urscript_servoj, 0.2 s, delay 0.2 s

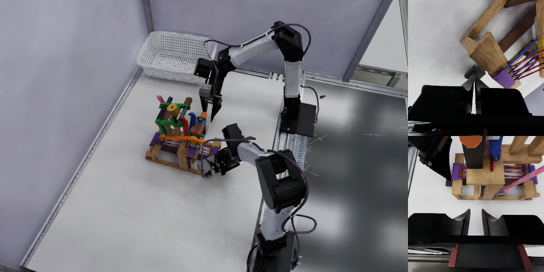R joints 10 101 67 -39 -58 -69, 330 -117 104, 2 87 -49, 100 -2 0, 25. L joints -55 97 54 -28 -20 -99, 226 29 28, 45 -5 -89, 66 -65 37, 0. Camera 126 621 1074, 16 -55 -82, -96 -28 -1
servoj([0.1674, 1.7676, 1.1728, -0.6756, -1.0200, -1.2111]) # right
rq_move(178) # right
servoj([-0.9528, 1.6889, 0.9359, -0.4943, -0.3533, -1.7318]) # left
rq_move(255) # left

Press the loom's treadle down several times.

rq_move(181) # right
servoj([-0.9513, 1.6258, 0.9363, -0.4855, -0.3476, -1.7268]) # left
